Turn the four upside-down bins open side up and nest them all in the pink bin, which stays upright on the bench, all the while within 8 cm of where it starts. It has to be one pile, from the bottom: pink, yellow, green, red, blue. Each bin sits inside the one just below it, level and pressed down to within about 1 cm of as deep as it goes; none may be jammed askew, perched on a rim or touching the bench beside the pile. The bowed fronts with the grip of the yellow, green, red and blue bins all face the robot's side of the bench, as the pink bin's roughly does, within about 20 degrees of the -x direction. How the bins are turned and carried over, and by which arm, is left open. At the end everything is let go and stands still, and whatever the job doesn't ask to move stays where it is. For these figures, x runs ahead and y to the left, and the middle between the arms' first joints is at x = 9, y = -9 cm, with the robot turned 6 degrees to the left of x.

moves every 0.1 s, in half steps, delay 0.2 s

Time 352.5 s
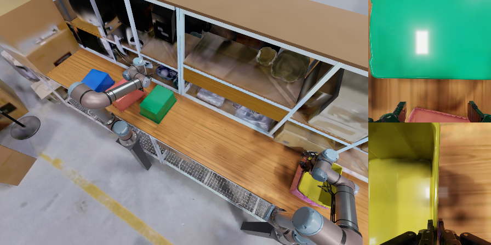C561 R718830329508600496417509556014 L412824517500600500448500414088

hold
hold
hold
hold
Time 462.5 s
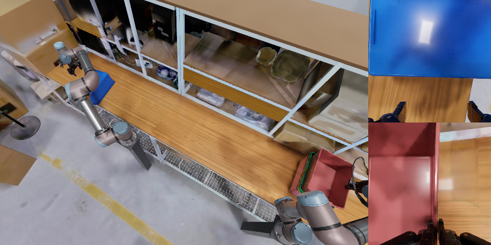C561 R764808296496599513582510444008 L244824565500600500466500406088

R501538509494500501491
R501538506
R500540504
R499532503
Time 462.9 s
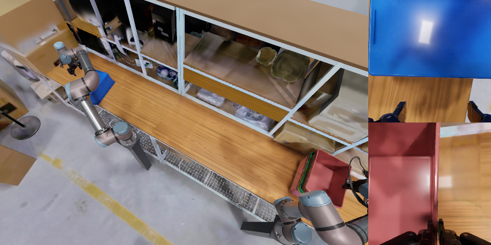C561 R765814298495599510582509443008 L244824565500600500466500406088

R499530503
R498526501
R500522500
R500518500
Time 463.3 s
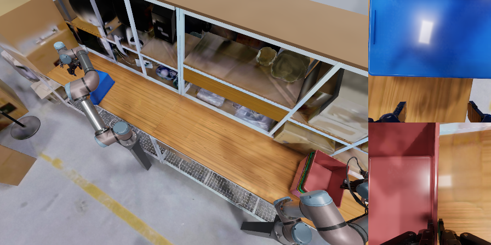C561 R765817298495599509582509443008 L244824565500600500466500406088

R500512500500500500523
R500508500500500500523
R500504500500500500523
R500504500500500500523
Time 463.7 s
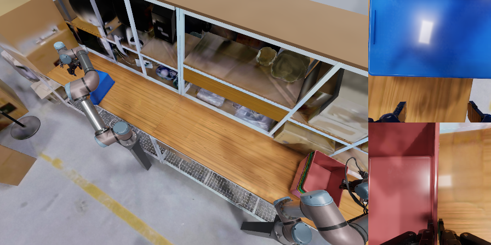C561 R765819298496599509582509443008 L244824565500600500466500406088

R500502500500500500518
hold
hold
hold
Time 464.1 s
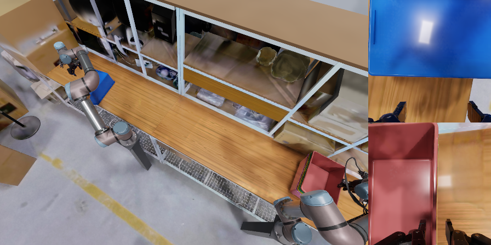C561 R765819298496599509582509443031 L244824565500600500466500406088

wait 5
R500488500
R500476500
R500470500
R500460500500500500537
R500456500500500500537
R500452500500500500537
